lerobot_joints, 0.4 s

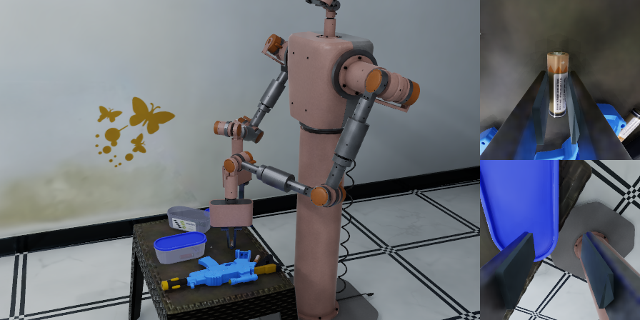R joints 122 -87 -133 -90 25 111 108, 301 -124 72, 0 0 -100, -87 -50 0, 37. L joints -110 -93 149 -83 -15 96 47, 413 132 34, 0 1 -100, -96 28 0, 13. Camera 934 1684 941, -32 -88 -34, -94 34 0
{"right_j1.pos": 121.7, "right_j2.pos": -87.1, "right_j3.pos": -133.2, "right_j4.pos": -90.1, "right_j5.pos": 24.8, "right_j6.pos": 111.2, "right_j7.pos": 107.6, "right_grip.pos": 48, "left_j1.pos": -110.0, "left_j2.pos": -92.9, "left_j3.pos": 149.2, "left_j4.pos": -82.8, "left_j5.pos": -15.4, "left_j6.pos": 95.8, "left_j7.pos": 47.5, "left_grip.pos": 16}

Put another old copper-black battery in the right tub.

{"right_j1.pos": 121.7, "right_j2.pos": -87.1, "right_j3.pos": -133.2, "right_j4.pos": -90.1, "right_j5.pos": 24.8, "right_j6.pos": 111.2, "right_j7.pos": 107.6, "right_grip.pos": 47, "left_j1.pos": -110.4, "left_j2.pos": -93.5, "left_j3.pos": 147.8, "left_j4.pos": -86.0, "left_j5.pos": -15.4, "left_j6.pos": 99.8, "left_j7.pos": 47.6, "left_grip.pos": 8}
